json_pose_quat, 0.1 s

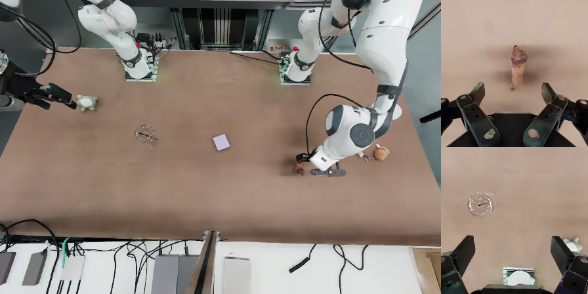R 544 -499 441, -4 4 -100, 2 -100 -4, 85. L 636 452 123, 0 3 -100, -3 -100 -3, 85. Camera 840 25 933, -32 0 -95, -2 100 1
{"right": {"position": [0.544, -0.499, 0.441], "rotation": [0.022, -1.000, -0.008, 0.018], "gripper": 0.085}, "left": {"position": [0.636, 0.452, 0.123], "rotation": [0.016, -1.000, 0.014, 0.000], "gripper": 0.085}}

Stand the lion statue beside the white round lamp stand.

{"left": {"position": [0.629, 0.447, 0.124], "rotation": [-0.001, -1.000, 0.024, 0.001]}}
